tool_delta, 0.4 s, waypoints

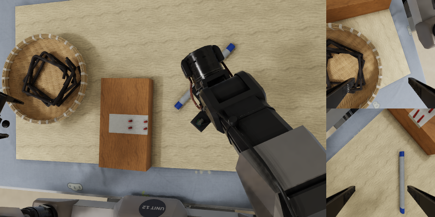R 0 599 6, 0 100 -1, -74 1 67, 93. L -564 569 -35, -8 99 -15, -36 -17 -92, 93. Camera 736, -22 98 -1, 98 22 0

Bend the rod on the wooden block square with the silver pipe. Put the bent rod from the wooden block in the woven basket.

done
